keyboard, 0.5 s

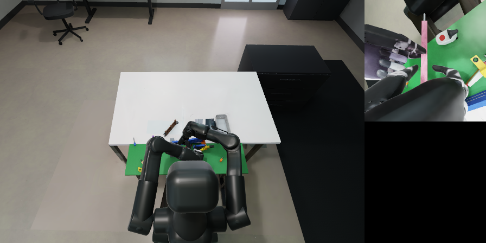R 36 1077 493, 34 82 -46, -72 54 43, 24, tips 2 91 167, 2 135 185, -10 96 122, -27 101 119, -48 106 117. L 36 1098 467, -71 55 44, 66 74 14, 11, tips -4 107 162, -3 141 170, 7 110 114, 24 113 115, 42 111 114. Camera 1249, 1 83 56, 100 -1 0

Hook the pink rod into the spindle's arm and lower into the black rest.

R> d5 f10 s6 x3 L> x11
